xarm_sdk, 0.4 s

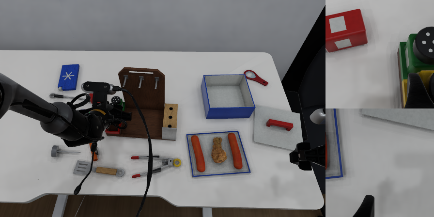R 204 -352 155, 33 0 -94, -1 -100 0, 87. L 384 152 70, 71 -4 -70, -6 -100 0, 32. Camera 9 -10 634, 56 1 -83, 2 -100 0
right.set_servo_cartesian([204.4, -352.4, 155.3, -179.7, -19.4, -0.9])
right.set_gripper_position(738)
left.set_servo_cartesian([383.6, 152.0, 70.1, 179.9, -45.3, -3.4])
left.set_gripper_position(271)

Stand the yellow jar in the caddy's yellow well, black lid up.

right.set_servo_cartesian([204.4, -352.3, 155.2, -179.8, -19.4, -0.9])
right.set_gripper_position(746)
left.set_servo_cartesian([384.0, 151.4, 60.6, 179.7, -45.2, -3.0])
left.set_gripper_position(0)
